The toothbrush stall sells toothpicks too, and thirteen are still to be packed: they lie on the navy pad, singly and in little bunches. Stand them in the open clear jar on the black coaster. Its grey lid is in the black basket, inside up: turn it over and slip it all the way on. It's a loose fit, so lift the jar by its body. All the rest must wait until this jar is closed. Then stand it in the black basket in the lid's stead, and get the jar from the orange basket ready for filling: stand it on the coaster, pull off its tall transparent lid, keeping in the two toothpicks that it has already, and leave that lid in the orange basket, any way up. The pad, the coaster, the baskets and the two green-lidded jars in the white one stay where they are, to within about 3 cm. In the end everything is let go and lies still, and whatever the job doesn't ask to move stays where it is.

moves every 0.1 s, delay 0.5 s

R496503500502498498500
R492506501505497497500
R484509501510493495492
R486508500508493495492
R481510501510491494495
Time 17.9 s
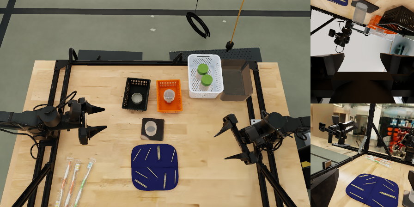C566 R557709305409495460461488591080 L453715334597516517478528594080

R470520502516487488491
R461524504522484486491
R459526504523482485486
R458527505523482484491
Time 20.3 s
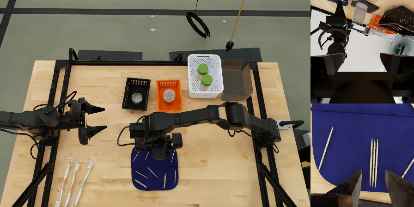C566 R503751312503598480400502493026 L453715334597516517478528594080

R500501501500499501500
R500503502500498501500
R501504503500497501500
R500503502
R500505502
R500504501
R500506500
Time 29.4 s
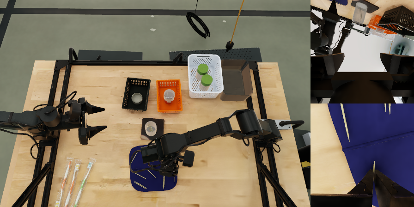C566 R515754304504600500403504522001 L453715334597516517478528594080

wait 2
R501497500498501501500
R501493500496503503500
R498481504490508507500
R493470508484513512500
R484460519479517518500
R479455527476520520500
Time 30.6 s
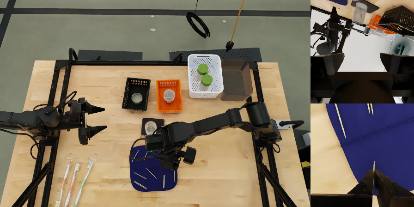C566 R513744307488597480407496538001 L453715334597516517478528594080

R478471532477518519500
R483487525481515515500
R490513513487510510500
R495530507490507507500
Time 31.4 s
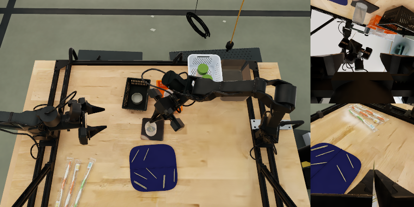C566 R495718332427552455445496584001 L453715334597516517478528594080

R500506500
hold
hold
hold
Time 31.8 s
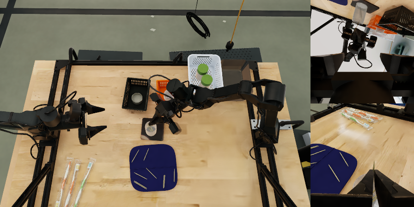C566 R494732333421543455451500587001 L453715334597516517478528594080

hold
hold
R500500500500500500514
R500499500500500501511
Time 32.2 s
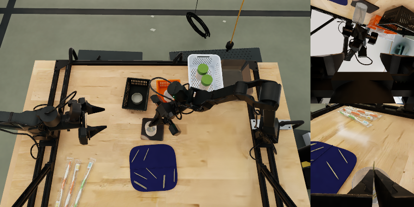C566 R494735333421542456452501588001 L453715334597516517478528594080

R500500500500500500508
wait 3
R500497500501498500500
R500494500502497499500
R504491492505491498500
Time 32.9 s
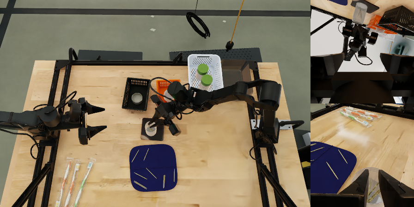C566 R494735333420541456452501588011 L453715334597516517478528594080

R508492486507486496500
R517500470510480494500
R523509458512476493500
R530517446513472492500
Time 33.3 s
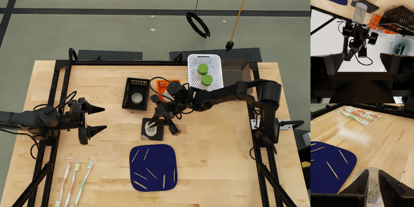C566 R494734333422542455450500587011 L453715334597516517478528594080

R532521442514471491500
R533522441514471491506
R533523442515471491506
R528522452513474492506
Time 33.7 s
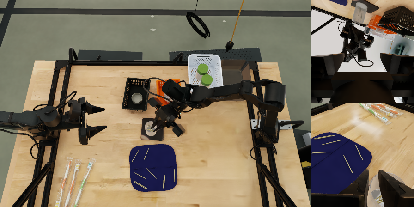C566 R498733325435552445433496574011 L453715334597516517478528594080

R523521462512476494500
R513518479509483495500
R506515489507487496500
R501510498504492498500
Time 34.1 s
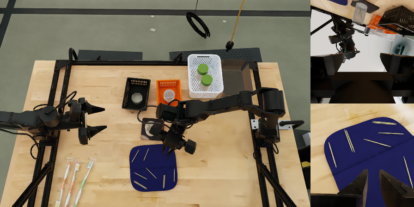C566 R511740302468570436408495540015 L453715334597516517478528594080

R501507500502495499500
R500503500
hold
hold
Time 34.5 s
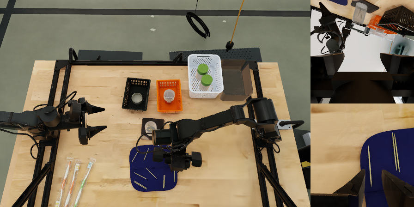C566 R519748289494580441401499510019 L453715334597516517478528594080

hold
hold
R500502499
R500504500
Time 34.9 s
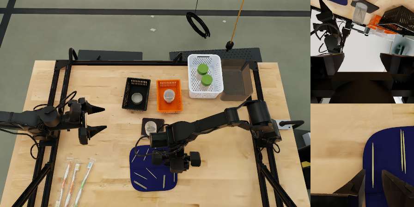C566 R520750289498582443400501504019 L453715334597516517478528594080

R500506499500499499500
R500509500500498499500
R500508500
R499504499
R499502499500499500481
R500502500500499500481
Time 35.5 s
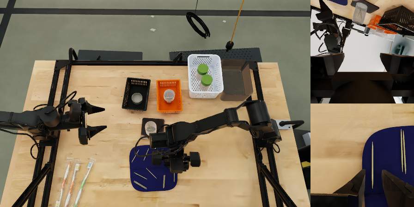C566 R520751289499582443400501504019 L453715334597516517478528594080

R501502500500499500491
hold
hold
hold
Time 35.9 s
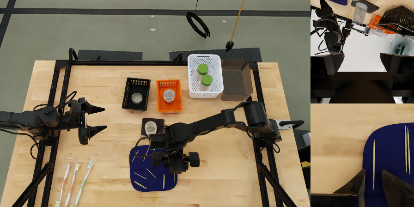C566 R519753289500582443400501502014 L453715334597516517478528594080

R501497501503500500500
R500493501506499501500
R497481506514496504500
R494472511520493506500
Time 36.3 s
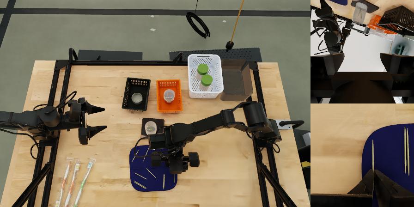C566 R519753288500582443400501501001 L453715334597516517478528594080

R486463523525491508500
R481461533529491509500
R476459544531491509500
R474459549532490509500
R473459551532490509500
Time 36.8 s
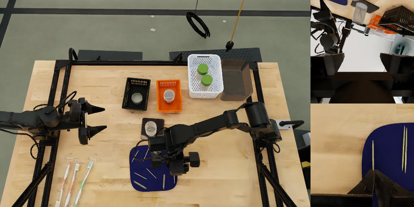C566 R519750290500589454400499497001 L453715334597516517478528594080

R473459551533490509500
R474462549532490509500
R475466547531491508500
R480483536525492507500
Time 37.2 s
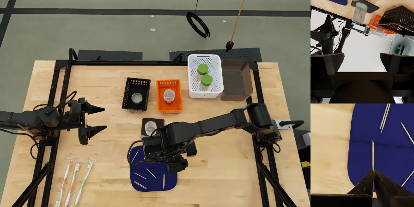C566 R511734304494600492402493481001 L453715334597516517478528594080

R485498527521494506500
R492521515514496504500
R495533505510497503500
R498537500507497502500
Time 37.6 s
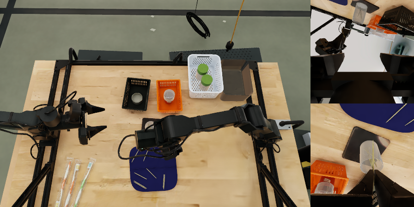C566 R501720324481592534407495463001 L453715334597516517478528594080

R498533500506498502500
R499523500504499502500
R499514500
R499504499
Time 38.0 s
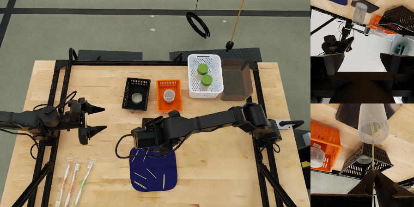C566 R496723334472579554411500454001 L453715334597516517478528594080

hold
hold
hold
hold
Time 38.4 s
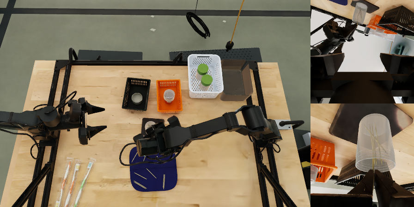C566 R495735334469574559412501452001 L453715334597516517478528594080

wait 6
R501500501500500500514
R500500501500499500511
R500497500500499499508
R500495500
R500492493498497499500
R501492487497495498500
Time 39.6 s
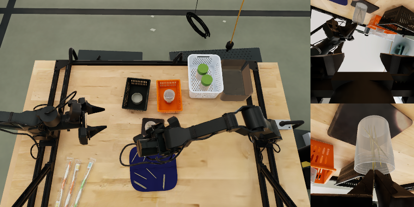C566 R495735333468574559412501452002 L453715334597516517478528594080

R501498470495493496500
R502506457494492495500
R503515443493491495500
R503521437492491494500
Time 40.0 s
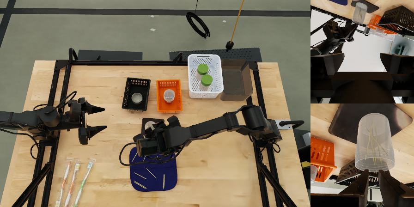C566 R495734333468575558413501451011 L453715334597516517478528594080

R503523436492491494507
R503521437492490494506
R502520449493491495505
R502519460494492495500
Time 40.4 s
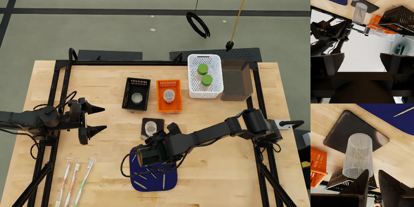C566 R496734320467580550418502443011 L453715334597516517478528594080

R501517478496495497500
R500514490497496498500
R500510497498497499500
R500506500
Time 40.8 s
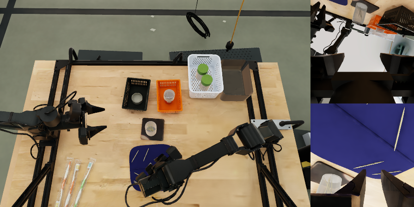C566 R497743295469588537426502432017 L453715334597516517478528594080

R500503500
hold
hold
hold
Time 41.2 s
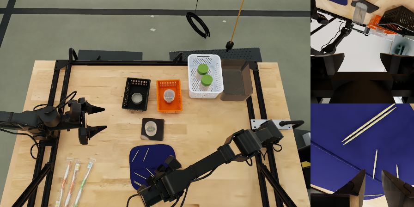C566 R498749287470591530431501428018 L453715334597516517478528594080

R500501500
R500503500
R499505499500499499500
R499508498
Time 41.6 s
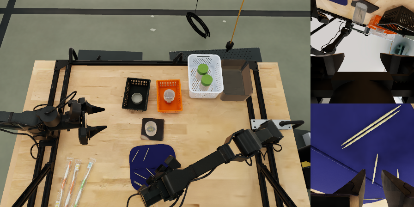C566 R498751287470591529432501427018 L453715334597516517478528594080

R499507498
R499505498
R500503499500499500482
R500501500500499500482
R500501500500499500491
hold
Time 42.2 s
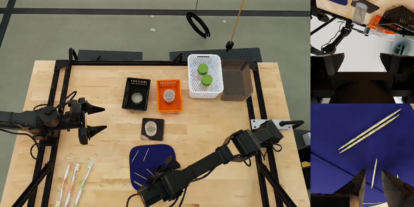C566 R497753287470591529432501426018 L453715334597516517478528594080

hold
hold
R501494500497503499500
R501487500495505499500
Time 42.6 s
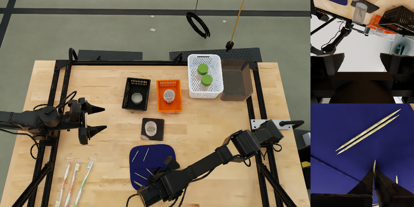C566 R497753287470591528433501426001 L453715334597516517478528594080

R500472505487512499500
R501461511481518497500
R499457525475524497500
R498458536472527496500
R498462547470529496500
R498465553469530496500
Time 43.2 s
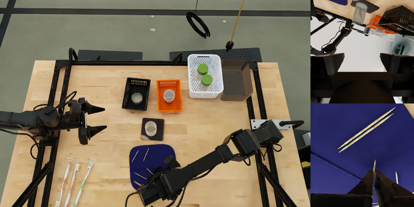C566 R498750287473593525429498429001 L453715334597516517478528594080

R498471556468530496500
R497473557468531496500
R497481553470529496500
R497487548471527496500
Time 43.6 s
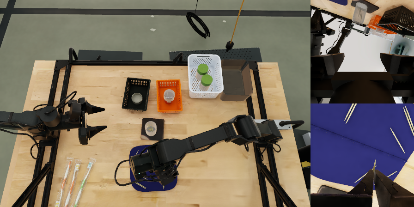C566 R497734298482598500409483462001 L453715334597516517478528594080

R497506534476522497500
R498518523481518497500
R498528509487512498500
R498530503491508499500
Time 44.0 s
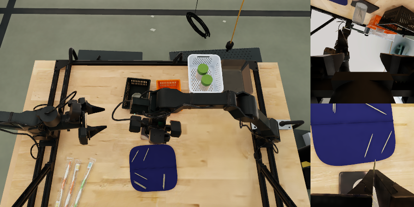C566 R496723321480592466402483513001 L453715334597516517478528594080

R499524500495505500500
R499514500497503500500
R499505500
hold
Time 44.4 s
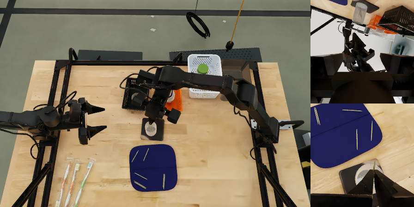C566 R495727333471579447411497545001 L453715334597516517478528594080

hold
hold
R500499500500500501514
R500499500500500501511
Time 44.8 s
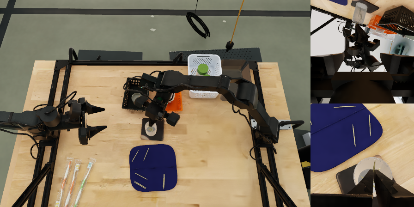C566 R495735333468576444414501551001 L453715334597516517478528594080

R500496500500499500508
R500493500
R502492492501496500500
R504492485502494500500
R509500468503491500500
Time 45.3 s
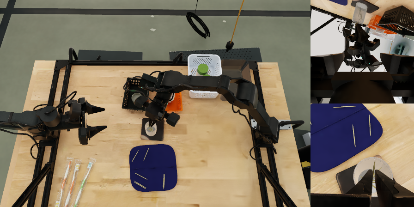C566 R495736333467576443414501551011 L453715334597516517478528594080

R513507454503489499500
R516517442503487499507
R517519437503486499507
R518521436503486499507
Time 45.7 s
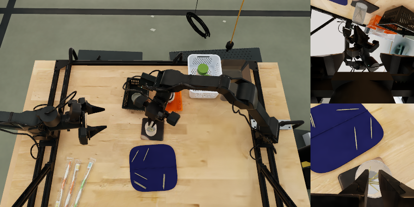C566 R495733332469576443413501549011 L453715334597516517478528594080

R518521436503486500500
R515520447502488500500
R512520458502490499500
R506517476502492500500
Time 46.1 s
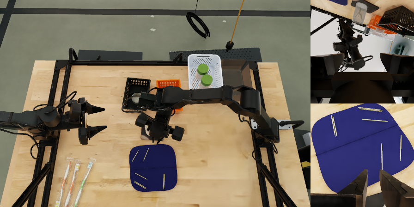C566 R501736313480579442406501533015 L453715334597516517478528594080

R503516488502494500500
R501510497501497500500
R500507500
R500503500
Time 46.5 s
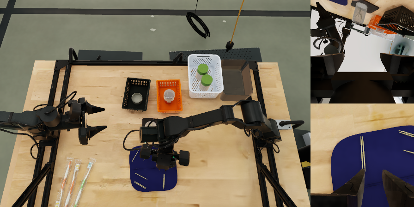C566 R508744289491581442401501516020 L453715334597516517478528594080

hold
hold
hold
R500502500500498500500
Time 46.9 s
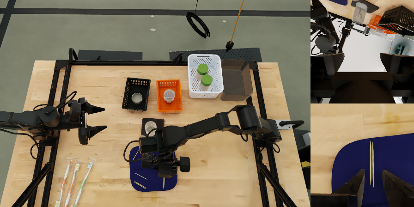C566 R509750285496582443400501509020 L453715334597516517478528594080

R499503499
R500507499500498500500
R500509499500498500500
R500507499
R500505499500498500500
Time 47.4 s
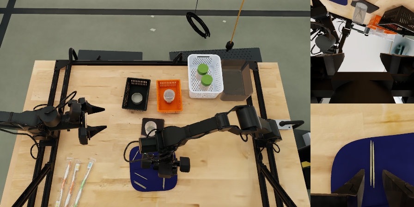C566 R509750285496582443400501509020 L453715334597516517478528594080

R500502499500499500480
R500502500500500500480
R501502500500500500490
hold
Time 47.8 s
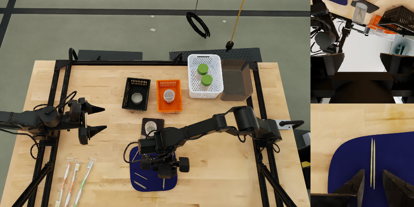C566 R509753284498582443400501506020 L453715334597516517478528594080

R501502500
hold
R501497500503499500497
R501493501506498501498
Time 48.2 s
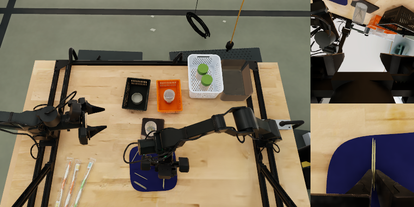C566 R509753284498582443400501505003 L453715334597516517478528594080

R498482507514495504498
R496472512520493506498
R492464525526492507498
R489461537529491508498
R486460549531490509498
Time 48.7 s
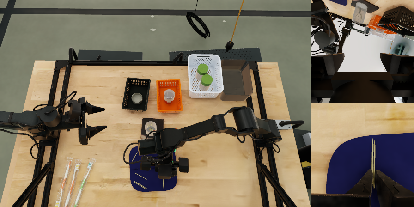C566 R509753284498583445400501504003 L453715334597516517478528594080

R486460555532489508498
R485460557533490508498
R485459557534490508498
R486463554533490508498
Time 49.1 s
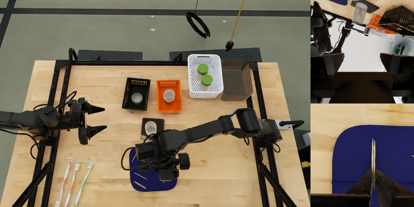C566 R507740293496597476401494490003 L453715334597516517478528594080

R486466552531490508498
R489484540525492506498
R491499530521493505498
R495522516515495503498
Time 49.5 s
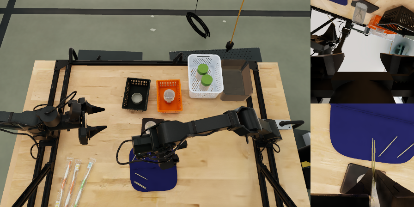C566 R501726312487598514404491473003 L453715334597516517478528594080

R497534507510497503498
R499538502507498502498
R498534500506498502498
R499523500504499501498
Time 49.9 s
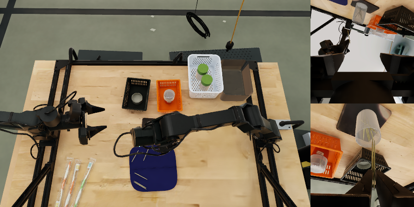C566 R496717331475584547410497457003 L453715334597516517478528594080

R499514500
R499504500
hold
hold
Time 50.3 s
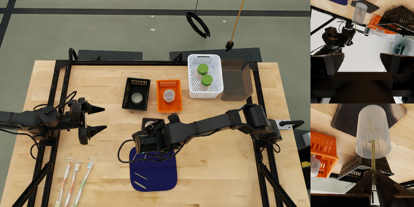C566 R495732334469575558412500452003 L453715334597516517478528594080

hold
R500499500500499501514
R500499500500499501511
R500497500500499500508
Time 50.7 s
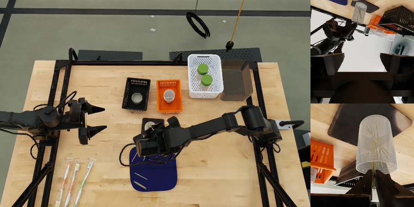C566 R495735333469574559413501452003 L453715334597516517478528594080

R500494500
R499491493500495499500
R497490486499491499500
R494499468499487498500
R492507455499485497500
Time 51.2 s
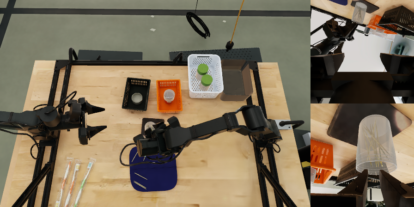C566 R495735333468574559413501451013 L453715334597516517478528594080

R491515441498483496500
R490519436498482496500
R489521434498481496505
R489521436498481497505
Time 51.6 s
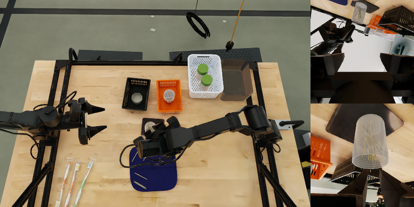C566 R494732329465575556417502444013 L453715334597516517478528594080

R491519447498483497500
R493519458499485497500
R495517476499489498500
R497514487499492499500
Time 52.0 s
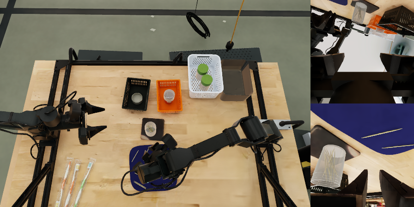C566 R491739306457579544432505426014 L453715334597516517478528594080

R498509497499496500500
R499506499500497500500
R500503500
hold
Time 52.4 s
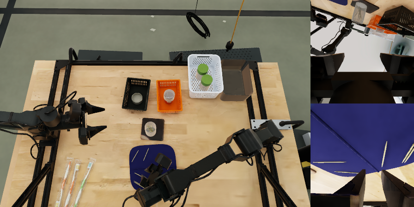C566 R488747285452582531452505412018 L453715334597516517478528594080

hold
hold
R500502500
R500504500
